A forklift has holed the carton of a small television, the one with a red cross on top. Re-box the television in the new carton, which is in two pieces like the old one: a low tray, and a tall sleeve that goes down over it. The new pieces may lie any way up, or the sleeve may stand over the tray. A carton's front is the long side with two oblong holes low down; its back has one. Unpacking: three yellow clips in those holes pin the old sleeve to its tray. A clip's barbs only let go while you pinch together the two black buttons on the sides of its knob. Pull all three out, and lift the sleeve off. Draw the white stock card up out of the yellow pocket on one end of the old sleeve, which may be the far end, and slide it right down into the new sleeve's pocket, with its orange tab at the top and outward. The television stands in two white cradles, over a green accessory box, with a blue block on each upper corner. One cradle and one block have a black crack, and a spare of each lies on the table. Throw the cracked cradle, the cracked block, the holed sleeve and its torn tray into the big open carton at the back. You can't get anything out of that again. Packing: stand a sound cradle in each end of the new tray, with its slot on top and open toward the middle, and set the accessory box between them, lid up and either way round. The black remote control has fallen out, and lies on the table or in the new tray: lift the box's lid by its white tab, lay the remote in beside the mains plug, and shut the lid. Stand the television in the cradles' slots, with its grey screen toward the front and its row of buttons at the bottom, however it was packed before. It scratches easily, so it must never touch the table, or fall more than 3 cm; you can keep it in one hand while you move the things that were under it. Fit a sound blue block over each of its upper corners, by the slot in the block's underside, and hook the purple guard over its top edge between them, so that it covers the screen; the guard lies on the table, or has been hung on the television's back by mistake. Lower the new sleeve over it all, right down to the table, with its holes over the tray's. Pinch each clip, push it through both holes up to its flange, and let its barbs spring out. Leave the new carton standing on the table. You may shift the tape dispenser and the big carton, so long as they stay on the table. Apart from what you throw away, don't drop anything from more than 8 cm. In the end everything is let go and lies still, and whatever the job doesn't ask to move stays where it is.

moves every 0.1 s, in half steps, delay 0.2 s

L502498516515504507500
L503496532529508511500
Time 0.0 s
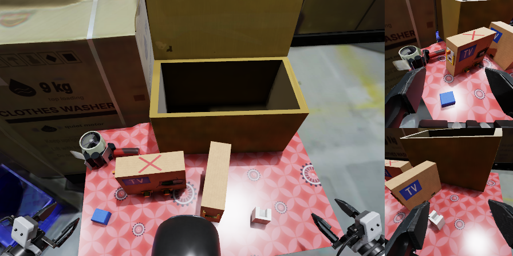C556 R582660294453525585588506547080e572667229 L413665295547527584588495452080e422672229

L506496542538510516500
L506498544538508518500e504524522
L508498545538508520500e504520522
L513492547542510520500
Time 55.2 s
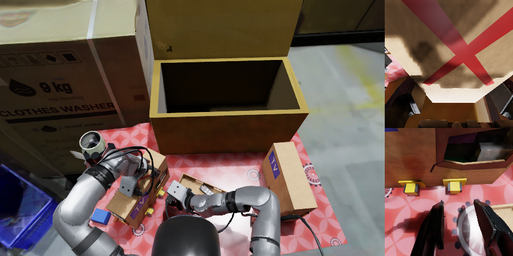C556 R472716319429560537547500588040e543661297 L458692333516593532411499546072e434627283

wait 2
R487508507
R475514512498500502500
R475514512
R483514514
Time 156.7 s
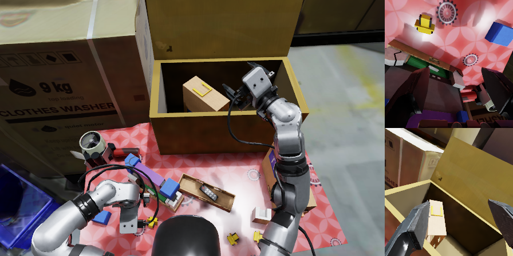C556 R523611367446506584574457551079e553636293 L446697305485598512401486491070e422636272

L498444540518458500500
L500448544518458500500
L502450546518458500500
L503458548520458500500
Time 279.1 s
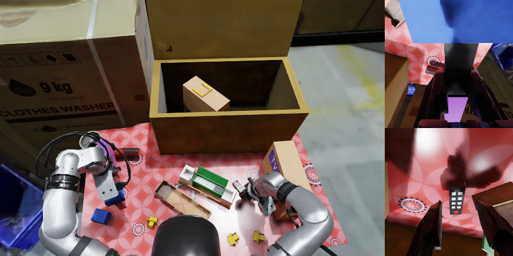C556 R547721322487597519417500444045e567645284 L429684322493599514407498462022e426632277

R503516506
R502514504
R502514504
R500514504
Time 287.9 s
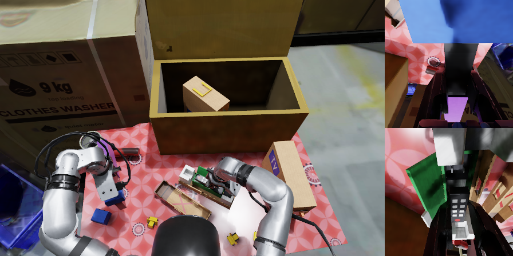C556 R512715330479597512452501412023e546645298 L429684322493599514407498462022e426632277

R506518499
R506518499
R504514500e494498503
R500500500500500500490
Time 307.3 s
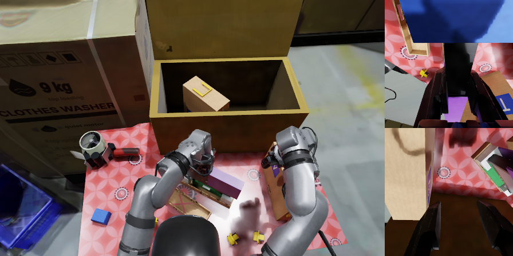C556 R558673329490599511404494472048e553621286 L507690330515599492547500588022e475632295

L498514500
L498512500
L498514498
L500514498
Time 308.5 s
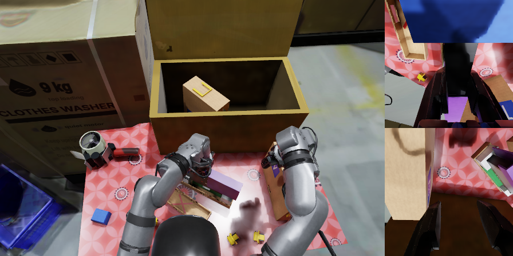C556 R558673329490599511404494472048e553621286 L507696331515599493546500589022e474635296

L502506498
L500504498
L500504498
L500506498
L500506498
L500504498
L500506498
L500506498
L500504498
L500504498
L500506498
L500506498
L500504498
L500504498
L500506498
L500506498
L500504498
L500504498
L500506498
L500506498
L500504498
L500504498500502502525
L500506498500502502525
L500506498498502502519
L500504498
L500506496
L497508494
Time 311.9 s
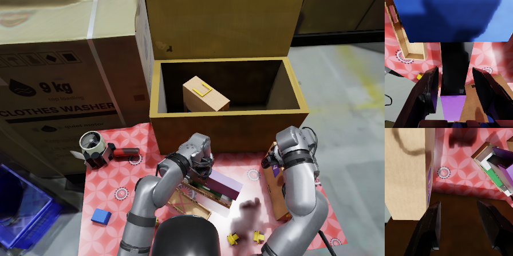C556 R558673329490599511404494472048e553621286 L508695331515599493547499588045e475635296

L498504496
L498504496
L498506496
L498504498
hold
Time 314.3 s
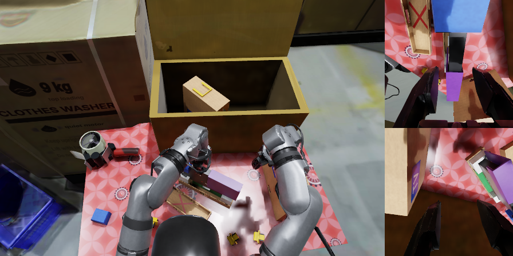C556 R550673329493600506410496456048e549620287 L504683331514599494544499590045e472628293

R447502493496472496500 L469522453499480506500
R453502495498476496500 L462524458503484508500
R451500493498474496500 L452522460507484509500
R449502493498472496500 L445520455507484511500
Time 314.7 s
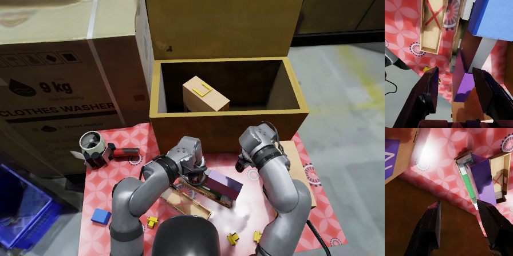C556 R538673328496600502422498438048e543618288 L499683323513599498531498595045e467618287

R449504493498472496500 L441526451507484513500
R451506493500472496500 L437526452507484513500
R451504493500472496500 L437524454507484513500
R467502495500482498500 L458518466505490510500e465500495
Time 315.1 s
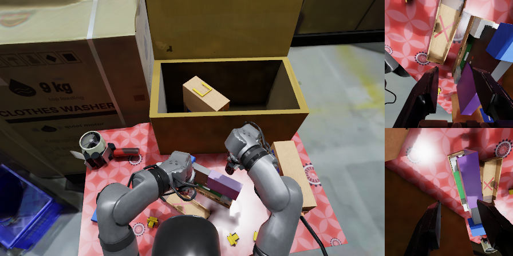C556 R529674327498600500433499426048e539617289 L489686316506600506523493597045e461613283

R476510496500484498500 L465514471503492508500e464506502
R480516498500486498500 L471512475505494506500
R478518498500486498500e480500504 L472510479507496507500
R482518498498490498500e482502504 L476508478505496506500
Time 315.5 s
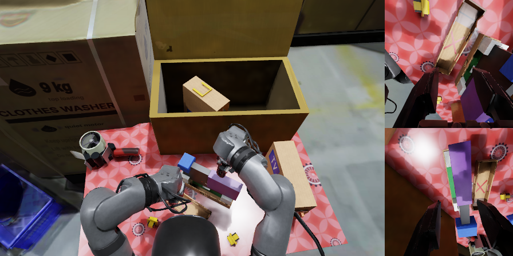C556 R523675326500600499442500418048e535617289 L481688310501600509515491598045e455612280

R488516497498492498500 L480508480502496504500
R492512499500494498500 L482508484e478508504
R492512499 L487506485500496504500e479512508
R492510497498496500500 L491506487
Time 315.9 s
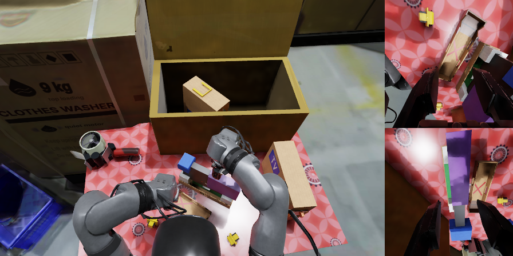C556 R519678326502600499448500414048e532618290 L476689308497599513513487598045e453612279

R492510497498494500500 L491504489
R492510499 L491506487500498502500
R494510499 L493506489
R496506498 L495504490
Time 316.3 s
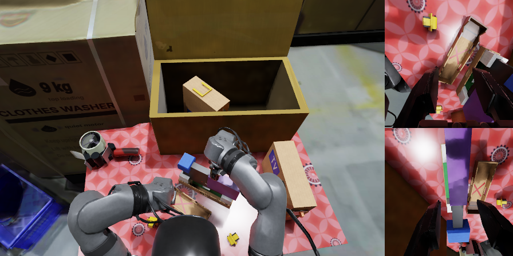C556 R518679326503600499451500413048e532618290 L474690306496599515511486598045e450613279

L499502494
L499502494
L502502496
L502502496
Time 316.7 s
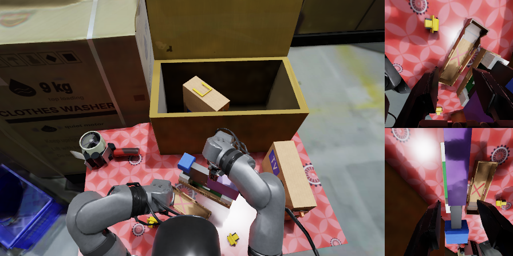C556 R517680326503600499452500412048e531618291 L473690306495599515511486598045e449613279

L502502496
L502502496
L502502496
L502502496
L502502496
L502500496
R498514502
R494526503
R494522503
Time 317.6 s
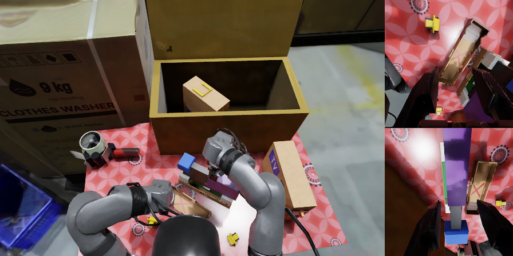C556 R517681326503600498452500412048e531619291 L473690305495599515510486598045e449613279

R494520503
R496518502
R496520500
R496516500
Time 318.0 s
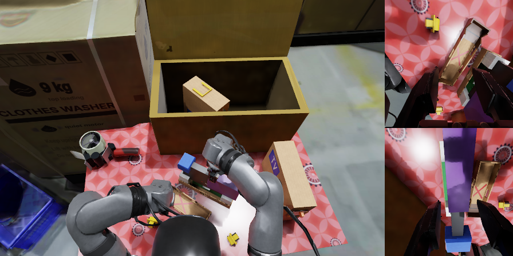C556 R517685326503600498451500413048e531621292 L473690305495599515510486598045e449613279

R498516498
R498516498
R498514496
R498512498
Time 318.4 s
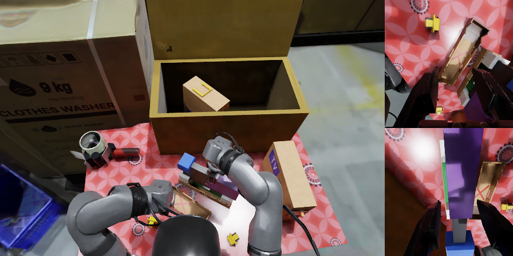C556 R517688326503600498451500413048e532623293 L473690305495599515511486598045e449613279

R496508498
R498506498
R498502498502498500460
R496502498502498500460
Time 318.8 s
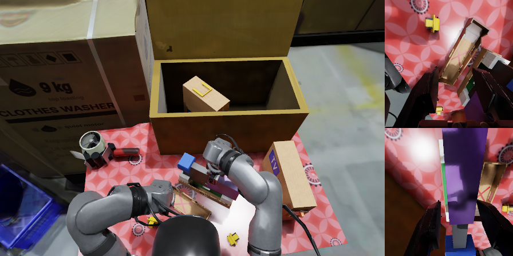C556 R517690326503600498451500413048e532623294 L473690305495599515511486598045e449613279

R498500496500498500466
R498500498500500500470
R498500498498500500470
R498500498498500500470
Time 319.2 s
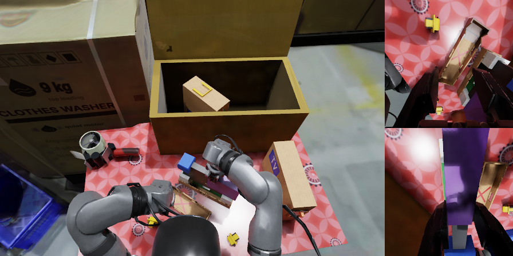C556 R517690326503600499452501412031e532624294 L473690305495599515511486598045e449613279

hold
hold
hold
hold
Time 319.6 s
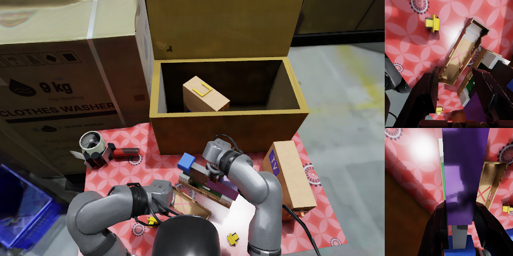C556 R516690326503600499451500413031e532623294 L473690305495599515511486598045e449613279

R510492495 L480510504496486502526
R517486490 L461520508492470503526
R542486476 L449526511488458503514
R563490470 L447526511490456503500
R552496473 L465518509494468503500e478524518
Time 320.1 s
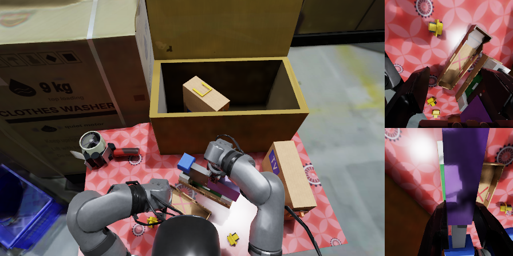C556 R518689325502600498452499413031e534622293 L469692305492599511501489599069e448614280

R549500471502496496490 L467516507494468503500e475528516
R557498468502496498490 L465514509492466503500
R550498473 L475508508496474502500
R550500473502494496490 L473510507494472501500
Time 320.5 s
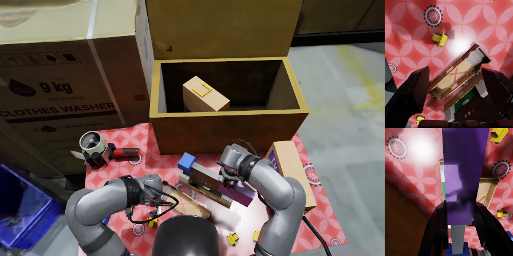C556 R528688319501600498451499413031e543619289 L462696306489599503480495598070e445618283

R557500470502496496490 L468516503492466501500
R548500475 L472514505492470501500
R535500485502502498490 L472514503492468503500e483526514
R529498493504506498490 L466514503490464505500e481532514
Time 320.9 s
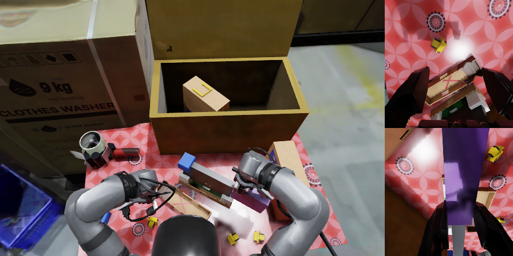C556 R538687314502600499450500413031e552618283 L457698306488599497464498593070e443621285

R528496503508516499490 L460516504488458505500
R525498510508520499490 L459514508489458507500
R520496516510528501490 L446520505487458511500
R518496522510534503490 L436524502485458515500
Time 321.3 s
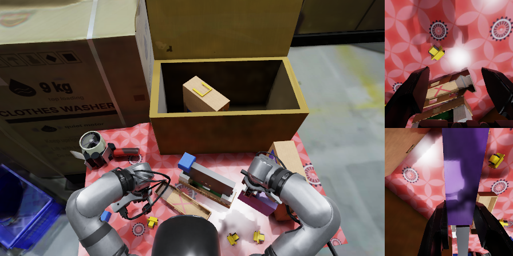C556 R543687313502600501445502416031e556619280 L451701306486598488444502583070e441626287

R514496523511536505490 L426524503488462517500
R512496525511534507490 L418524506490466519500e485540513
R508496519507526505490 L432518505494476517500e483536510
R506496520507526507490 L432516505497474514500
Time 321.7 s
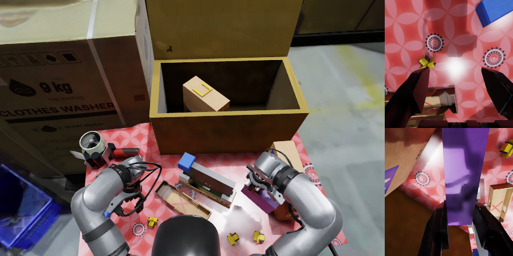C556 R546686317501600508430506429031e558619280 L440705305483595475426504567070e441631290

R506496523509530507490 L428514507501472514500
R502498520507526507490 L434514504501474512500
R502496524509530509490 L432512501505470508500
R501496528511534509490e507514505 L425512497506464503500
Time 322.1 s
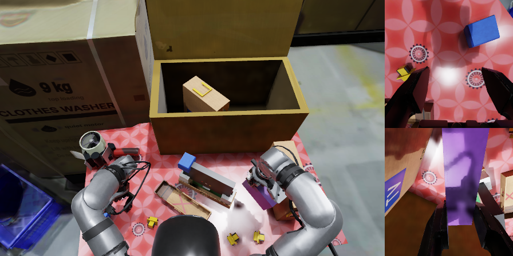C556 R548686321499599513418507444031e558620280 L428709305480593468414499552070e437637291

R499494534511538511490 L417520492504458500500
R496490537511538513490 L416526488504460498500
R497488528509528511490 L435520490504472500500
R495490529509528511490 L459506496502488502500
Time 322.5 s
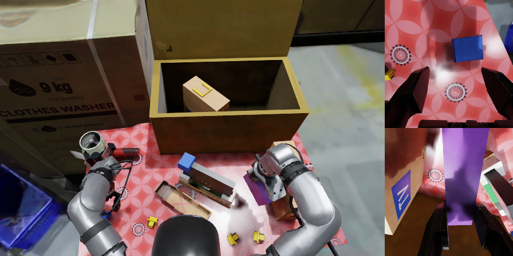C556 R549686325499598519408506461031e559622281 L418712303488593466406500533070e434640290

R499492532511534511490 L480498500
R498490540511540513490 L486498497
R498488542511542513490 L488500497
R497490528507528509490 L490500497
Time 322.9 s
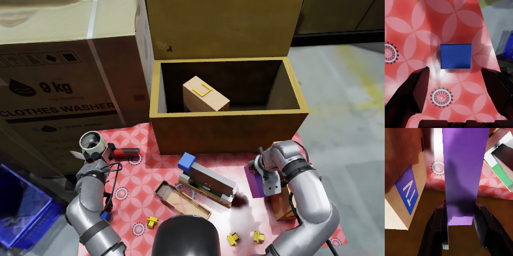C556 R549684331498597525402503480031e558623282 L413714303492594467403501525070e433643290

R498490524507526509490 L490500497
R498492524507524507490 L489500495
R499492526507526509490 L487500495
R498494518505518508490 L489500495
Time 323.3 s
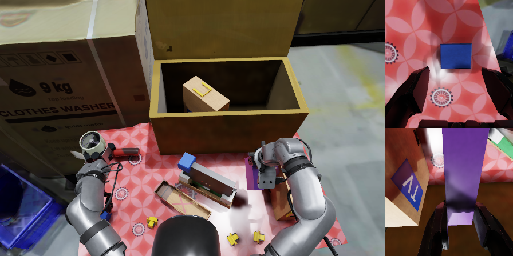C556 R549683336498595531400499499031e557623284 L413714303492594467403501525070e433643290

R497494514503516506490 L489500495
R495494515503514506490 L489500495
R496494517503516506490 L489500495
R497494514505516506490 L490500497
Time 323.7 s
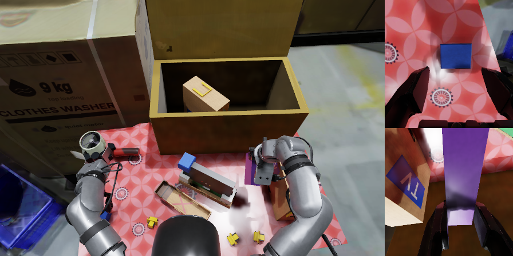C556 R550682339499594533401496510031e556624285 L413714303492594467403501525070e433643290

R497494514505516506490e504510504 L490500497
R495494511503514506490e504510504 L490500497e491506495
R493494509503508506490 L492500497
R493490507 L494498499
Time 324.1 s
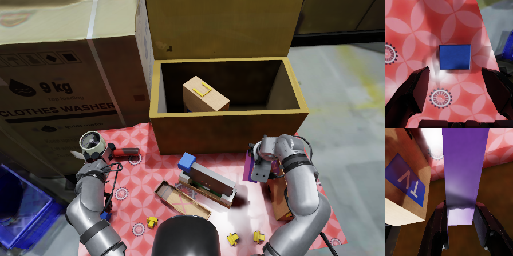C556 R550682341501594535402494519031e556624286 L413714302492594467403500525070e433644290

R492494503 L496498500
R494496501 L494498497
R494496501 L494498497
R494496501 L494500497
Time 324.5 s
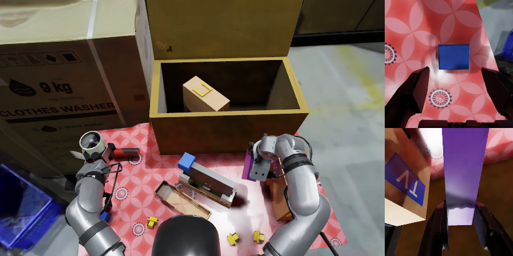C556 R550681342501593536402493521031e556625286 L412714303491594467403500525070e432644289

R494496501 L496500498
R494496501 L496500498
R494498501 L494500497
R494498501 L494500497
R494498501 L494500497
R496498500 L494500497
R496498500 L494500497
R496498500 L496500498
R496498500
